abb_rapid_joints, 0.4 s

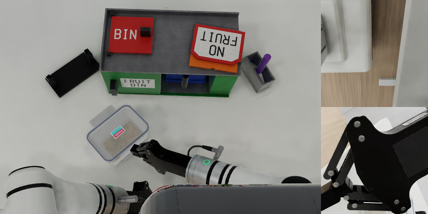R joints 16 105 20 90 -36 -8 -194, 242 90 97, 37 80 -47, 42 31 85, 5. L joints -18 -88 -27 -117 -41 51 17, 133 55 63, 1 -48 -88, 100 2 0, 0. Camera 101 44 791, 32 -1 -95, -2 -100 0
T_ROB_R: MoveAbsJ [16.3,105.2,20.1,89.6,-35.6,-7.7,-193.8], vmax, fine, tool0;
T_ROB_R: g_MoveTo 5.1;
T_ROB_L: MoveAbsJ [-18.2,-87.6,-26.9,-117.4,-41.1,50.6,16.7], vmax, fine, tool0;
T_ROB_L: g_MoveTo 0.0;

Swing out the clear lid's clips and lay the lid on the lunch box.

T_ROB_R: MoveAbsJ [-2.1,114.5,32.7,78.2,-49.8,11.8,-206.4], vmax, fine, tool0;
T_ROB_R: g_MoveTo 0.0;
